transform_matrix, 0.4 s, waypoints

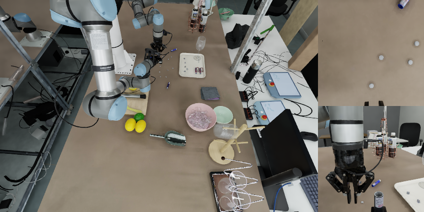R 348 -100 174, 34 88 -35, 93 -36 0, 12. L 334 62 80, 0 0 -100, 93 -36 0, 17. Camera 417 -1132 1011, -3 57 -82, 100 6 0
right matrix: 0.123 0.934 0.335 0.348 0.323 -0.357 0.877 -0.100 0.939 0.001 -0.345 0.174; gripper: 0.012
left matrix: 0.362 0.932 0.000 0.334 0.932 -0.362 0.000 0.062 0.000 0.000 -1.000 0.080; gripper: 0.017

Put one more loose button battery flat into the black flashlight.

right matrix: 0.122 0.934 0.335 0.348 0.323 -0.357 0.877 -0.100 0.939 0.001 -0.345 0.174; gripper: 0.000
left matrix: 0.361 0.933 -0.001 0.333 0.933 -0.361 0.002 0.065 0.001 -0.001 -1.000 0.014
